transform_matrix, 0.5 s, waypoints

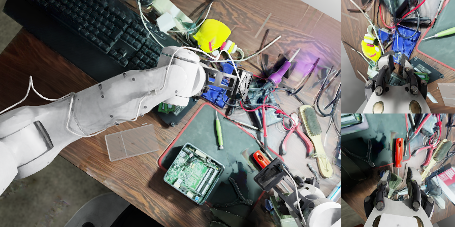R 394 -187 67, 30 36 -89, 94 -27 21, 44. L 516 102 55, 42 -14 -90, -89 -27 -37, 15. Camera 221 20 894, 20 13 -97, 54 -84 0
right matrix: 0.161 0.941 0.296 0.394 0.896 -0.266 0.357 -0.187 0.415 0.207 -0.886 0.067; gripper: 0.044
left matrix: 0.192 -0.887 0.419 0.516 -0.951 -0.273 -0.142 0.102 0.240 -0.372 -0.897 0.055; gripper: 0.015

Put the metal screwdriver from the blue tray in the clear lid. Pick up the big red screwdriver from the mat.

right matrix: 0.162 0.941 0.296 0.410 0.895 -0.267 0.358 -0.168 0.416 0.207 -0.885 0.019
left matrix: 0.193 -0.887 0.419 0.536 -0.951 -0.274 -0.141 0.096 0.239 -0.371 -0.897 0.011
